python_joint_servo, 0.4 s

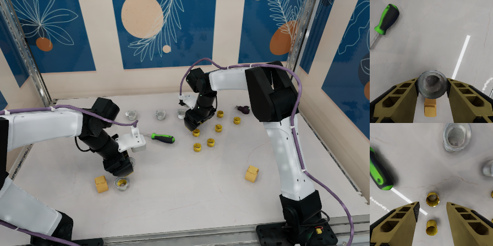R joints 25 125 98 -45 -3 -14, 439 -91 50, 24 16 -96, 64 -77 3, 47. L joints -24 76 45 -39 15 47, 232 153 82, 18 -36 -91, -95 -31 -6, 47. Camera -297 19 676, 77 -7 -64, -9 -100 0
right.servo_j([0.442, 2.186, 1.708, -0.789, -0.045, -0.249])
right.gripper.move(0.047)
left.servo_j([-0.422, 1.335, 0.785, -0.689, 0.261, 0.815])
left.gripper.move(0.047)

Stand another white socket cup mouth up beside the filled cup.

right.servo_j([0.435, 2.179, 1.690, -0.758, -0.067, -0.258])
right.gripper.move(0.048)
left.servo_j([-0.529, 1.358, 0.728, -0.568, 0.250, 0.777])
left.gripper.move(0.043)
